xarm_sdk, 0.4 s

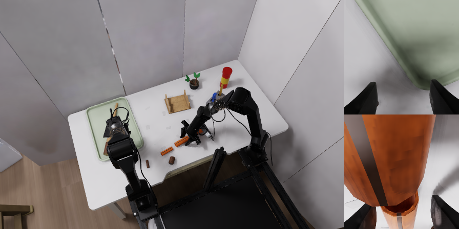R 221 -22 16, -9 48 -87, -99 -15 1, 48. L 284 288 98, -2 -10 -100, 88 -48 3, 47. Camera -333 279 1292, 49 -20 -85, -38 -92 -1
right.set_servo_cartesian([220.5, -21.6, 16.0, 179.0, 29.5, -81.9])
right.set_gripper_position(413)
left.set_servo_cartesian([284.1, 288.4, 98.0, 178.2, 5.3, 61.4])
left.set_gripper_position(403)

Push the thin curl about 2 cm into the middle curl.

right.set_servo_cartesian([222.7, -17.0, 15.8, 180.3, 29.8, -80.4])
right.set_gripper_position(409)
left.set_servo_cartesian([278.2, 258.6, 88.6, 174.8, 4.3, 41.6])
left.set_gripper_position(394)
